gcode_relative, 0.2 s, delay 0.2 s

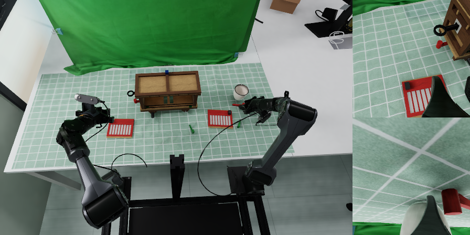R 396 -356 23, 51 39 -77, -60 80 1, 41. L 263 317 239, 73 -18 -66, -25 -97 0, 30. Camera -170 45 951, 48 -3 -88, -5 -100 1

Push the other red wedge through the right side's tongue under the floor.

T1 G91 G1 X0.5 Y-0.3 Z0.4 A0.0 B0.0 C0.0 S42.0
T2 G91 G1 X0.0 Y0.0 Z0.0 A0.0 B0.0 C0.0 S31.1
